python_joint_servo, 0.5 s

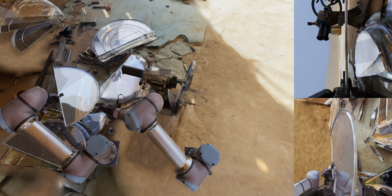R joints 140 -24 96 -237 -71 -94, 329 435 275, 33 92 -23, -8 -22 -97, 44. L joints 149 -27 69 -55 -160 79, 416 760 258, 64 -77 -7, -4 6 -100, 6. Camera -185 34 1357, 50 2 -87, 8 -100 2
right.servo_j([2.449, -0.419, 1.667, -4.141, -1.241, -1.640])
right.gripper.move(0.044)
left.servo_j([2.596, -0.475, 1.211, -0.959, -2.798, 1.371])
left.gripper.move(0.006)

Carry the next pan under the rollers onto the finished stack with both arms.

right.servo_j([2.297, -0.585, 2.002, -4.298, -1.095, -1.679])
right.gripper.move(0.087)
left.servo_j([2.851, -0.634, 1.480, -1.186, -2.776, 1.256])
left.gripper.move(0.000)
